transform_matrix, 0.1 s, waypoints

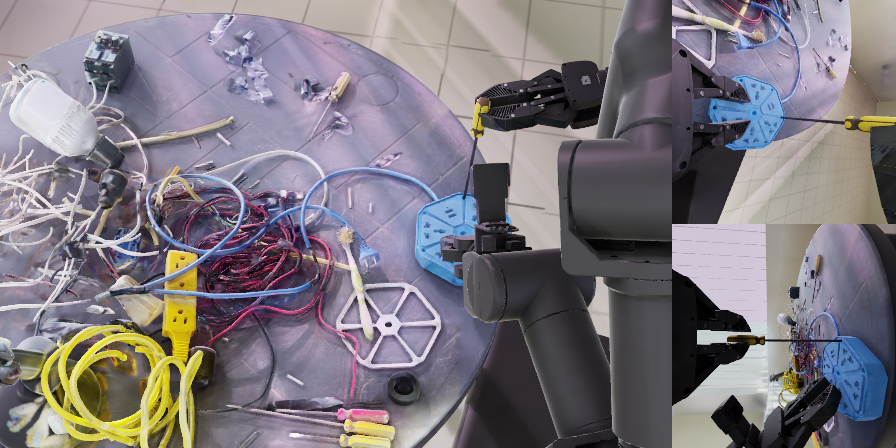R 207 -123 215, 89 43 -17, -43 90 0, 18. L 186 -26 47, 29 -61 -74, -90 -43 0, 33. Camera 66 798 1192, 22 -55 -80, -93 -37 0
right matrix: -0.156 -0.433 0.888 0.207 -0.078 0.902 0.426 -0.123 -0.985 -0.003 -0.175 0.215; gripper: 0.018
left matrix: 0.313 -0.903 0.295 0.186 -0.665 -0.430 -0.610 -0.026 0.678 -0.005 -0.735 0.047; gripper: 0.033

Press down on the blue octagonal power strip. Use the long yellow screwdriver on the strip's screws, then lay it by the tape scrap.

right matrix: -0.184 -0.134 0.974 0.202 -0.019 0.991 0.133 -0.121 -0.983 0.006 -0.185 0.213; gripper: 0.000
left matrix: 0.318 -0.902 0.292 0.185 -0.673 -0.431 -0.601 -0.023 0.668 -0.005 -0.744 0.043; gripper: 0.032
